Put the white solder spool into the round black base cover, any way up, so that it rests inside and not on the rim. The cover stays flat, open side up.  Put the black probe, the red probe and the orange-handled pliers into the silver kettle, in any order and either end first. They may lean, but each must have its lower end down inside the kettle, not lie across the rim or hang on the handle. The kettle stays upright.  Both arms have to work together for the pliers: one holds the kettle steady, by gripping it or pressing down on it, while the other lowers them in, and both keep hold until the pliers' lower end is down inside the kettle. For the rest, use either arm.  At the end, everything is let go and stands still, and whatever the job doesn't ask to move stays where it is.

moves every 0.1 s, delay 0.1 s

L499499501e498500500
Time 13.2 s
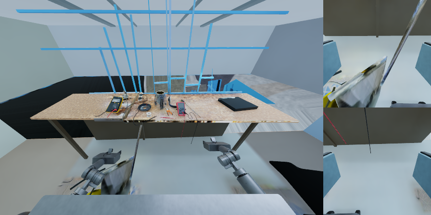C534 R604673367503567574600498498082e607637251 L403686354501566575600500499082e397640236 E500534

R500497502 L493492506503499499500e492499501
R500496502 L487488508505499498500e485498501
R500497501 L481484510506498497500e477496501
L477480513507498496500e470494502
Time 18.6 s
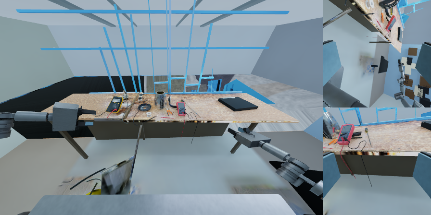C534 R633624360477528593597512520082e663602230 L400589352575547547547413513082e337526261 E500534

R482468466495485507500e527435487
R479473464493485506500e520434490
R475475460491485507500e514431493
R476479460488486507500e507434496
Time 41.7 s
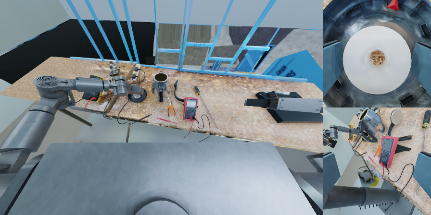C558 R602587316423547543563566542082e667516234 L450648381505591542599501486070e397561317 E500558

L500486501
L500485501
L500485500
L500485500
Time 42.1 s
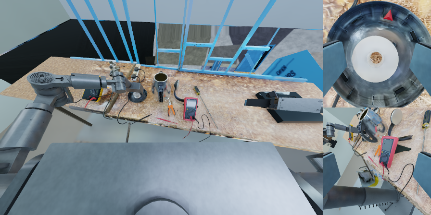C558 R602587316423547543563566542082e667516234 L451642381505591542599501486070e397557317 E500558

L500485501
L500492501
L500498501
hold
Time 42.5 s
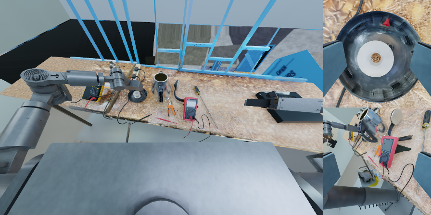C558 R602587316423547543563566542082e667515234 L451637381505591542599501486070e396554317 E500558

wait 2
R501501500500499498500e499498502
R505504500501496492500e495490506
R509507500503492484500e488479511
R514510500504487477500e481469519
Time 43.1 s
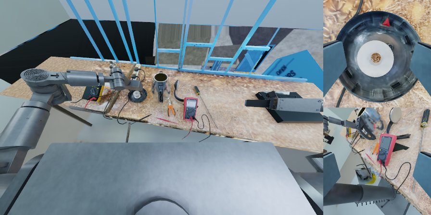C558 R603589315425552540566560545082e665512236 L451637381505591542599501486070e396554317 E500558

R516512502504482471500e474462527
R516513505504476465500e466460536
R515513509503470462500e458461545
R509513516503465462500e451467554
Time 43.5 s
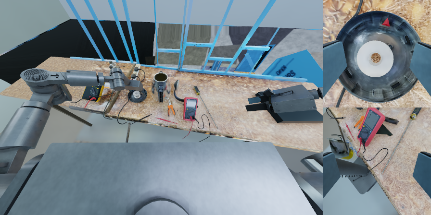C558 R608593314446581524567524570082e651497247 L449637378505591542599501486069e395554314 E500558

R500515523502460463500e443475561
R487517528501457466500e438486564
R472520533501453469500e435498565
R454525533501450474500e433509562
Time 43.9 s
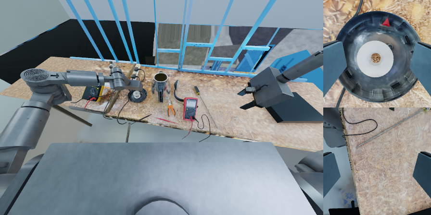C558 R606599325487599506517496598082e627488272 L449637378505591542599501487069e395554314 E500558

R434532530500449480500e431520559
R419537522500451485500e433529552
R408540512500453491500e436535543
R404539500499458497500e443537532
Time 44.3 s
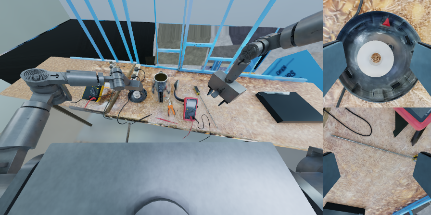C558 R577613336511599508445499583082e599497295 L449637378505591542599501487069e395554314 E500558

R406535489499464500500e450537524
R412530481500469502500e456534517
R428523479500476504500e466527510
R446515481499484504500e476521506
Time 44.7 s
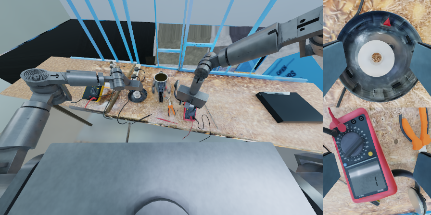C558 R541627334505599513411499545082e580511307 L451637381505591542599501486069e396554317 E500558

R468508488499490502500e486513503
R488503495499497501500e495505501
R497501499
hold
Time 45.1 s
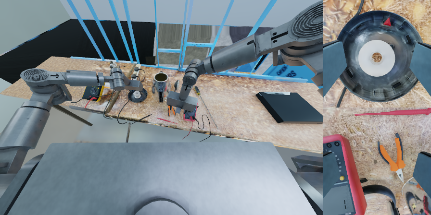C558 R529630330501599512406497534082e574517309 L451637381505591542599501486069e396554317 E500558

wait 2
R497505501500496500500e498505502
R490517504501486499500e495519508
R484531505501477498500e491535513
R480537503500475498500e490542513
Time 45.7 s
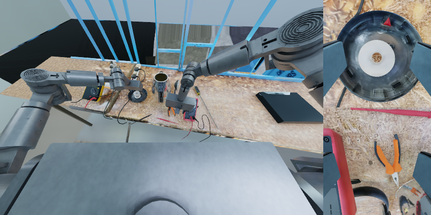C558 R527635332500599513402497519082e573522311 L451637381505591542599501486069e396554317 E500558

R482535501500477498500e490541510
R487524499500485499500e493528506
R494510499500495500500e497512502
R499502499
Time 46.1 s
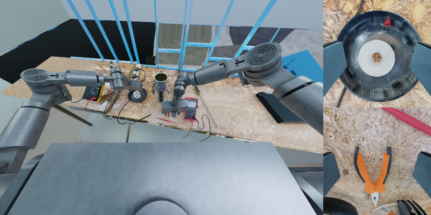C558 R521647333499599514400500492082e570535314 L451637381505591542599501486069e396554317 E500558

hold
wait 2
R501505502500500499491
R502511505499500499491
R501511504
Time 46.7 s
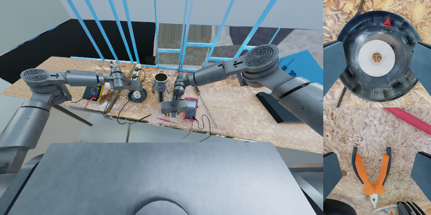C558 R521649333499599514400500492076e570537314 L451637381505591542599501486069e396554317 E500558

R501511502
R500511500
R500509500
R500506500
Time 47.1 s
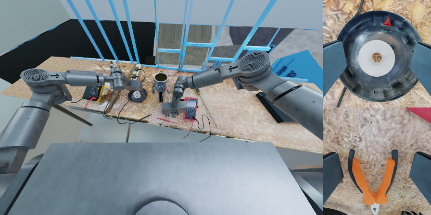C558 R521653334499599513400500492074e570541315 L451637381505591542599501486069e396554317 E500558

R500503500
R500502499e504506503
R500501500500500500465e505506503
R500500499500500500465
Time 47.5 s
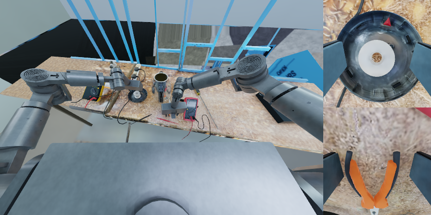C558 R521655334499599513400501491067e570543316 L451637381505591542599501486069e396554317 E500558

R500500500500500500480
R500500500500500500485
R500500500500500500485
R500500500500500500485
R502494500
R504488500
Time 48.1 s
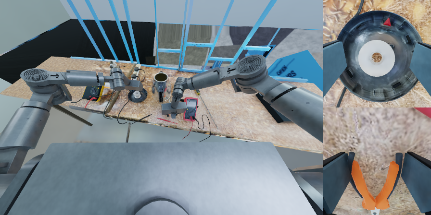C558 R521654334499599513400501491055e570543316 L451637381505591542599501486069e396554317 E500558

R505487500
R505487500
R505487500
R505486500
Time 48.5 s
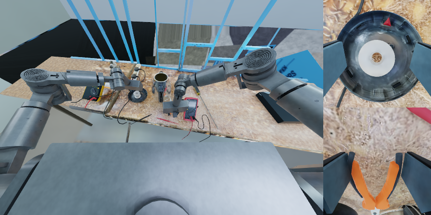C558 R523649334499599513400501491055e573539316 L451637381505591542599501486069e396554317 E500558

R505486500
R503491500e508498502
R501497501e505503502
hold
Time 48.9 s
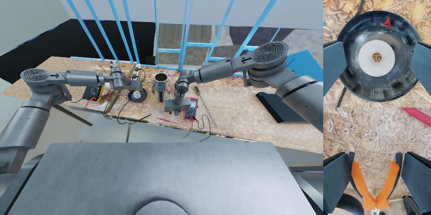C558 R525645334500599514400501491055e576536316 L451637381505591542599501486069e396554317 E500558

hold
hold
R499499502501501501490e500499500
R498495507502505503490e502495499
R498490513503511505490e504491499
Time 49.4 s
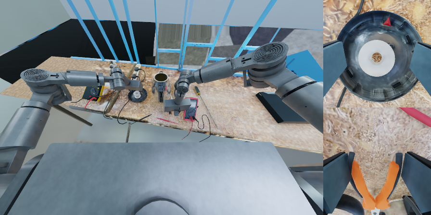C558 R524644334498599514400499493055e576535316 L451637381505591542599501486069e396554317 E500558

R498485520505515507490e506486498
R497480525507518509490e507483497
R497474528507521511490e508480496
R496470529507523513490e509478494
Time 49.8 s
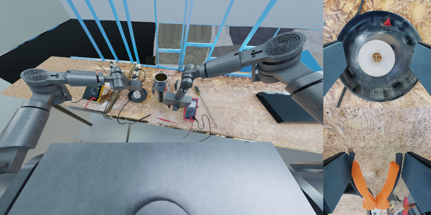C558 R523637343491597523403486518055e579529315 L451637381505591542599501486069e396554317 E500558

R496468530507523514490e509477493
R496465530506523516490e510476492
R496463528505522517490e511477492
R497464524504520516490e510479491
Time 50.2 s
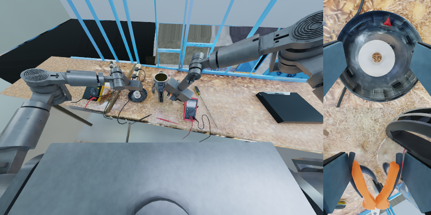C558 R520623356480591537421462548055e583520312 L451637381505591542599501486069e396554317 E500558

R497464522503518516490e509480491
R498468519503516514490e509482491
R499474514502513512490e507486493
R499479509501509510490e506489494
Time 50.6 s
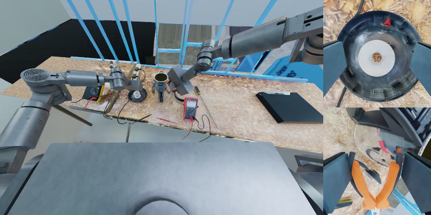C558 R519609364471583547447445564055e587512309 L451637381505591542599501486069e396554317 E500558

R500488506501505505490e503494496
R500495503e500498499
hold
hold
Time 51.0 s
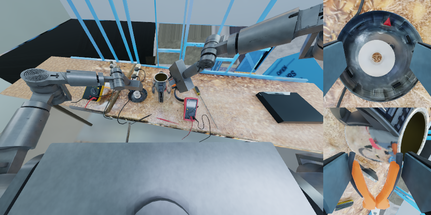C558 R519605367468580550455441567055e588509308 L451637381505591542599501486069e396554317 E500558

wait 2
R499499501e500500500
R498497505501502503490e500500500
R495495509501503506490e500501500
R493492513502504508490e500501501
R492489517503506511490e500501501
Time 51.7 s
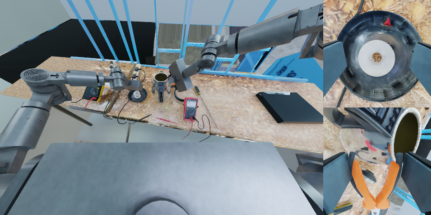C558 R517603369465578552461437567055e588509308 L451637381505591542599501486069e396554317 E500558

R489486519502507513490e499501501
R488484521502507514490e499501501
R487481522502506517490e499502501
R487479520501506518490e500501500
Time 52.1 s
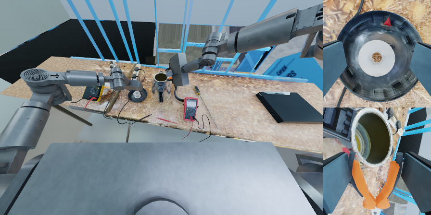C558 R512596378455567559483429568055e588510308 L451637381505591542599501486069e396554317 E500558

R487477519500506519490e500501501
R485475517500503520490e500502501
R486475514498502520490e500502501
R486474511497501521490e499502501
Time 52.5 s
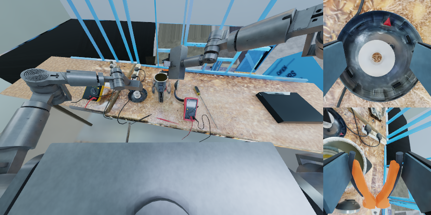C558 R505586385441551562510428569055e587511308 L451637381505591542599501486069e396554317 E500558

R487475507496500520490e499502501
R488476504494498519490e499502501
R489478500493497518490e499502501
R490479497492496517490e499502501
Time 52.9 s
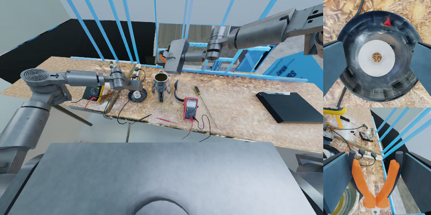C558 R500576387428537559528438573055e587511308 L451637381505591542599501486069e396554317 E500558

R491482494491495515490e499502501
R492484492491494513490e500502501
R494486490490493512490e500502501
R496489489490494510490e499502501
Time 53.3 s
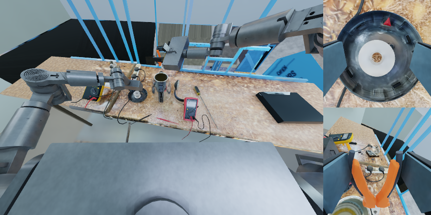C558 R495567384415524546534459585055e587512309 L451637381505591542599501486069e396554317 E500558

R497491489491494508490e499501500
R498492489492494506490e500502501
R499495491493495504490e500501501
R499496492494496504490e499501501
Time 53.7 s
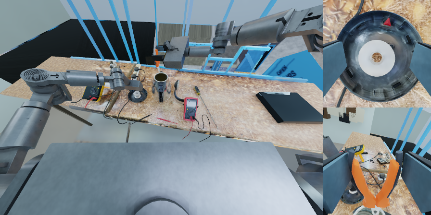C558 R494563378408520535529475592055e587513309 L451637381505591542599501486069e396554317 E500558

R499497495495497503490e499501500
R500499498497499501490e500500500
Re501500500
hold
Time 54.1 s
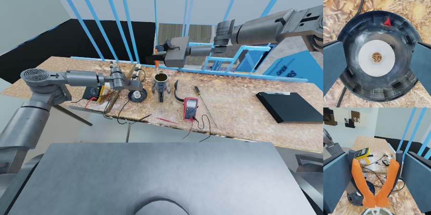C558 R494562377407519530527482595055e587513309 L451637381505591542599501486069e396554317 E500558

hold
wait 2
L508501491499503502500e503503500
L529504468500512505500e508513501
L551500447503521506500e513524500
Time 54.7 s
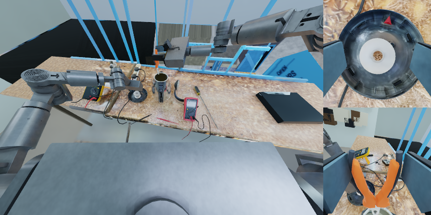C558 R494562377407520530527482595055e587513309 L450637381504591542599503485069e396555317 E500558

L563488437507524505500e518531498
L563474441511522500500e519533497
L552467453511517496500e516529496
L531475471507510495500e510519497
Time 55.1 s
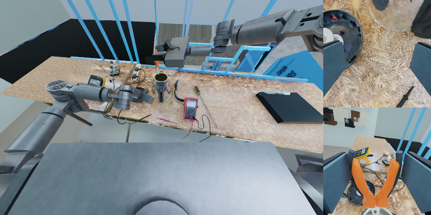C558 R494562377407519530527482595055e587513309 L477629355515585551587513453069e403567317 E500558

L512490488503503497500e503507498
L502499497
hold
hold
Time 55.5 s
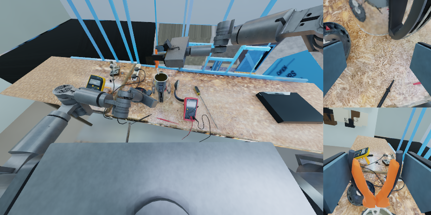C558 R494562377407519530527482595055e587513309 L483625350521582553585512449069e406571316 E500558

hold
L516494499500502495500e505505499
L544482498502504487500e514515496
L547480496502504486500e517518495
L523491496500502493500e509509497
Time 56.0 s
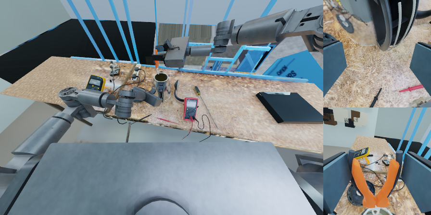C558 R494562377407519530527482595055e587513309 L494620349531578554584504446069e408574315 E500558

L504499499
hold
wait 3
L505506507e503501499
L513517520e508505498
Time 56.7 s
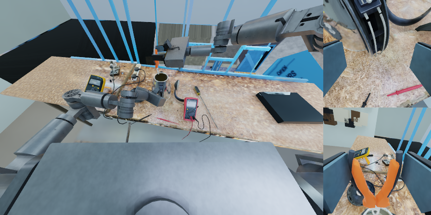C558 R494562377407519530527482595055e587513309 L498619349535577554584500445069e411576314 E500558

L512519522e509506498
L505510511e504503499
L500502502
hold
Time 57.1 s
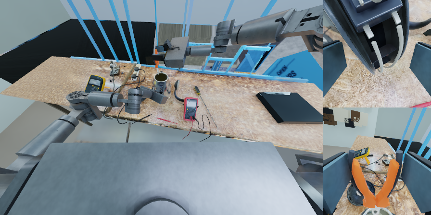C558 R494562377407519530527482595055e587513309 L501625356535577554584500446069e413578314 E500558

hold
hold
L500500500500501500460
L500500500500501500460
L500500500500500500471
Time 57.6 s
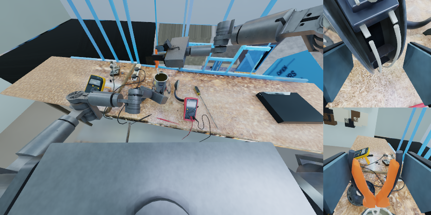C558 R494562377407519530527482595055e587513309 L501625356535577554584500445048e413578314 E500558

L500500500500501500485
L500499500500501500485
L500500500500500500485
hold
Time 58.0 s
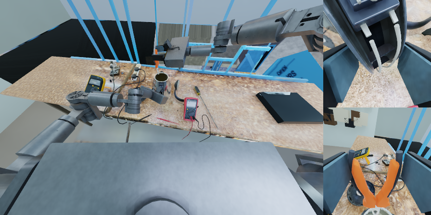C558 R494562377407519530527482595055e587514310 L501624356536577553583500445042e413578314 E500558

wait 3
R501509505498501501490e499507504
R504534516494504502490e495524512
R507561524489507502490e491543518
R507575521487507501490e489551517
R505570515489506502490e489550513
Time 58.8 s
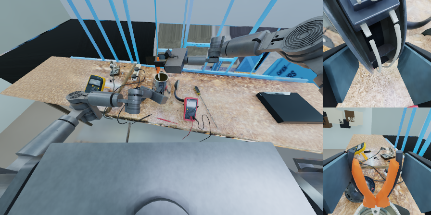C558 R496580384409520535534493594055e585525314 L501624356536577553583500445042e413578314 E500558

R503548507493504502490e493534507
R501520502497502500490e498513502
R500503500
hold
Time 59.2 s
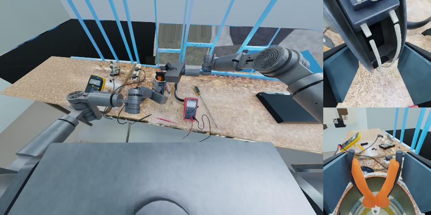C558 R497596387410522538539502592055e582538317 L501624356536577553583500445042e413578314 E500558

hold
hold
R499505500
R499511501
R500512501
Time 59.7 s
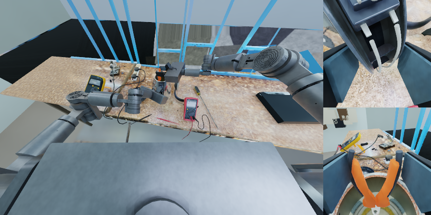C558 R497597387410522538539502592055e582538317 L501624356536577553583500445042e413578314 E500558

R500509500
R500507499
R500506500
R500503500500500500514 L500499500500500500521
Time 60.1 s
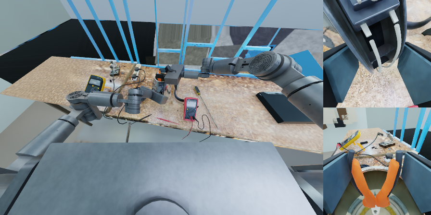C558 R497601387410522538539502592055e582541318 L501624356536577553583500445042e413578314 E500558

R500501500500500500511 L500500500500500500521
L500500500500500500511
hold
hold
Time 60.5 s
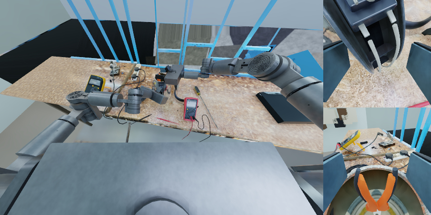C558 R497601387410522538539502592066e582542318 L501625356536577553583500444062e413578314 E500558

hold
R501497499 L498495497
R502494499 L495491494
R503492499 L494489493
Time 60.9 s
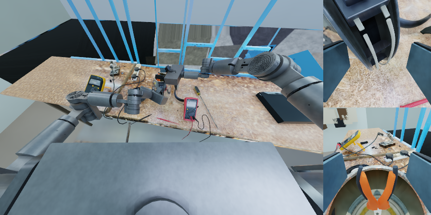C558 R497601387410522538539502592066e582541318 L501624354536577553583500444062e413578314 E500558

R503492499 L494489493
R503491499 L494489494
R503492499 L494489494
R502495500 L496494496
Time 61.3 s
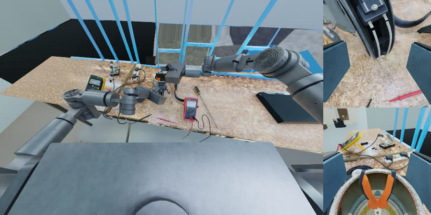C558 R498597386410522538539502592066e583538318 L498619351536577553583500444062e410576315 E500558

R501492500 L497494497
R500488500 L495490494
R500492500 L497493496
R500497500 L499498500
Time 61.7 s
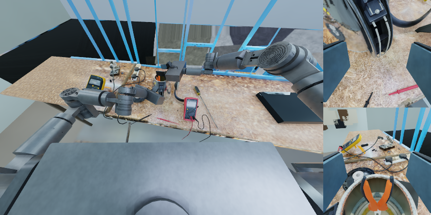C558 R498593386410522538539502592066e583535317 L497616349536577553583500444062e409575315 E500558

hold
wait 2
L500499498499498498500e500503499
L498497494495493494500e500511497
L495495490490486488500e498521493
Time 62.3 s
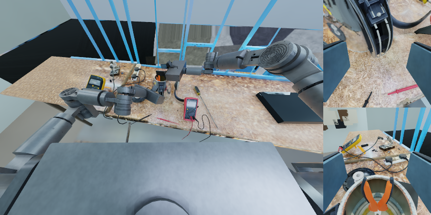C558 R498593386410522538539502592066e583535317 L496615349536577553585497447062e409576315 E500558

L490494487486480483500e497531489
L483496486482475480500e496538484
L475499486479470478500e495543479
L466503487477466477500e495545475
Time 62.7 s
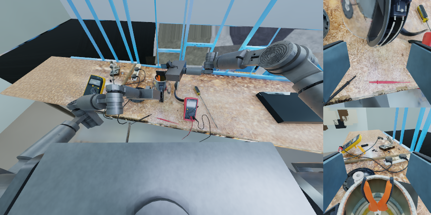C558 R498593386410522538539502592066e583535317 L489613344539578548592465483062e407589309 E500558

L460509489475464478500e496544471
L456515488475465481500e497541469
L456518486477467484500e497536469
L460519486480471487500e497529472
